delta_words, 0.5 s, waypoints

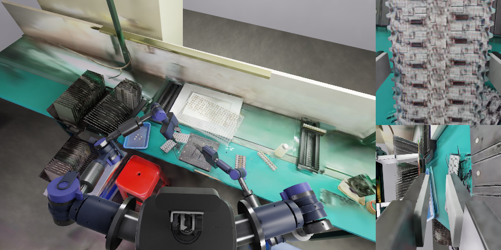R 84 1163 585, -64 29 71, 26 95 -15, 12. L -47 1169 663, 39 92 -8, -29 4 -96, 76. Camera 1272, 2 84 54, 100 -2 0

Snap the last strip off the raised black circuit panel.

R left 43 down 1 away 28 tipaway 4 tipleft 7 open 4 L right 5 down 6 near 9 tipaway 2 cw 14 tipright 1 close 13
